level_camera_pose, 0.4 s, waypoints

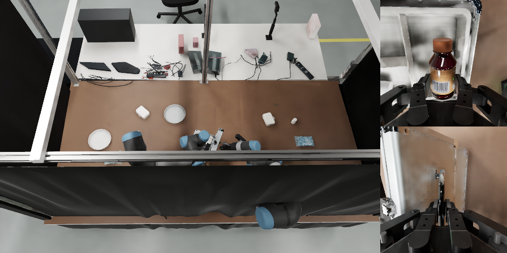R 232 1822 738, -65 72 24, 68 69 -26, 10. L 18 1926 738, -27 96 -8, -36 -17 -92, 38. Camera 2055, 0 89 45, 100 0 0
R558955435435572524568569474010 L505981434473596492464483408038

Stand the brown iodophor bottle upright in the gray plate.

R558955435435572524568569474000 L504954437476597489466481408017
